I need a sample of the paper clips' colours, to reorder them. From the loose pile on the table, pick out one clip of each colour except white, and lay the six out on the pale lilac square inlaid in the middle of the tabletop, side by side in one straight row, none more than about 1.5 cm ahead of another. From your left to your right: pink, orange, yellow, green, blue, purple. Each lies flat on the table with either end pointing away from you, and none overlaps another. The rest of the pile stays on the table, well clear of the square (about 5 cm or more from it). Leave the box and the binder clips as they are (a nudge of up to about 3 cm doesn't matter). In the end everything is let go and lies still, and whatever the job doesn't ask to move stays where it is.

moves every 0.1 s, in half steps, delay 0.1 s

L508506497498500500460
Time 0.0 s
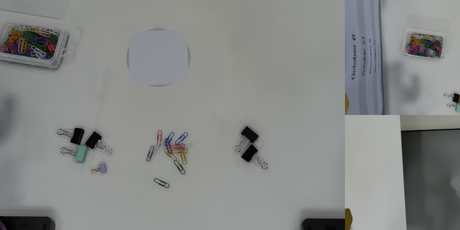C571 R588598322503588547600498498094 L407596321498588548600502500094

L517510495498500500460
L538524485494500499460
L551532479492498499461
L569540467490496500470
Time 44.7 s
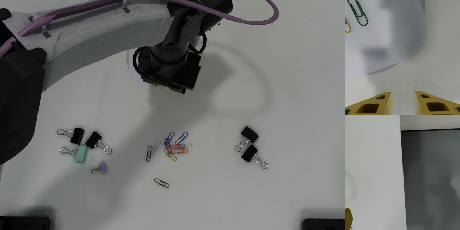C571 R588598322503588547600498498094 L494665315497600498593502462018

L540510393503572495500
L531506432503552493500
L522500462505534493500
L510492486505520493500
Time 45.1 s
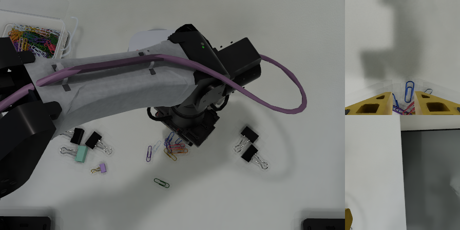C571 R588598322503588547600498498094 L500669298496600498575502434018

L505488495503512493500
L501486496503508495500
L499486496503506495500
L499484494501506496500
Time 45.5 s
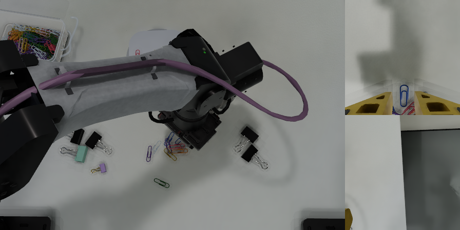C571 R588598322503588547600498498094 L501669298497600498572501431018

L499484494501506496500
L501486494502506498500
L499492496
L497500496
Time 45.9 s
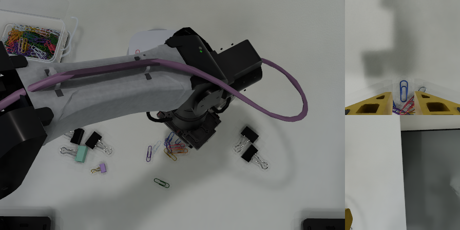C571 R588598322503588547600498498094 L501667298499600500571500430018

L497504496
L497502496
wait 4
L496506499
L495508497
L495516497
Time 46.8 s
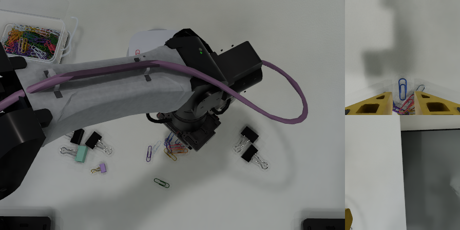C571 R588598322503588547600498498094 L500667297498600499570501429018

L500518500
L505520503
L509522505
L509522505
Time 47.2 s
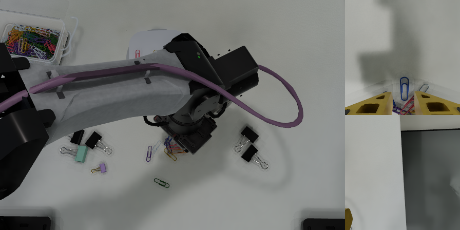C571 R588598322503588547600498498094 L499670296497600499570501429018

L509522505
L507522503
L505522503
L502522502
